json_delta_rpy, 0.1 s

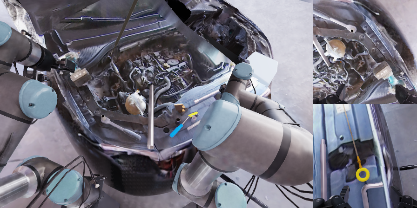R 498 -387 119, 18 -13 -97, -88 -46 -10, 75. L 372 363 425, 50 1 -86, -2 100 0, 88. Camera -101 -27 925, 57 3 -82, 8 -100 2

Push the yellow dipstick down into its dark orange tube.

{"right": {"position": {"x": 2.4, "y": -0.6, "z": -4.7}, "rotation": {"roll": -0.7, "pitch": 0.3, "yaw": 1.9}}}
